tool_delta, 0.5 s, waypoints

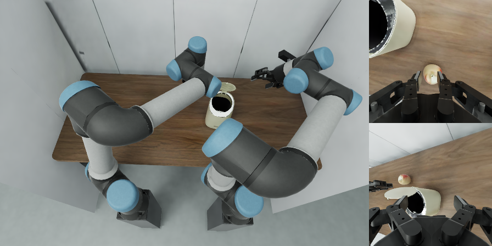R 358 739 641, -44 84 33, 87 48 -7, 85. L 61 845 700, 1 100 7, -99 2 -14, 31. Camera 1010, 1 87 50, 100 -1 0

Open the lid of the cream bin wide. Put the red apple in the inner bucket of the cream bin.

R504501502500500500500 L444509555499509519545
